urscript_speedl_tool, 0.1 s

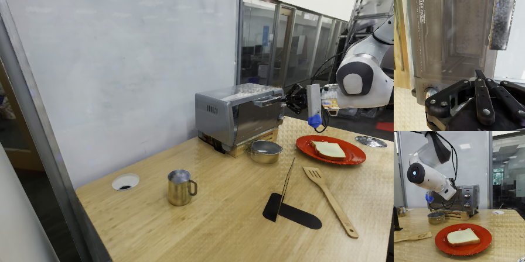R 361 227 815, -63 27 73, -17 -96 20, 0. Camera 444, 0 41 91, 100 1 0

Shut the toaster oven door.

speedl(in_tool([-0.003, 0.005, 0.029, 0.00, 0.00, 0.00]), a=5)
rq_move(255)
